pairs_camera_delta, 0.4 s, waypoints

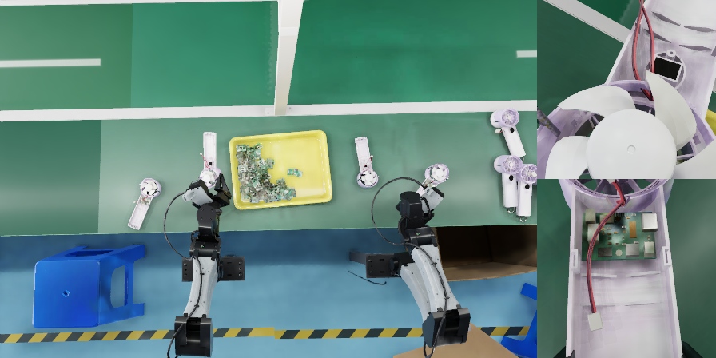R 493 65 1411, 45 -42 79, 77 63 -10, 40. L -180 4 1378, -2 -86 51, 86 -27 -43, 63. Camera 1475, 0 -14 -99

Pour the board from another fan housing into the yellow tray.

R: position x=+1 y=-5 z=-25 rotation rx=+1.0 ry=+0.1 rz=+0.3 grip=-15 | L: position x=-52 y=+21 z=+25 rotation rx=-6.5 ry=-10.0 rz=+7.7 grip=-13
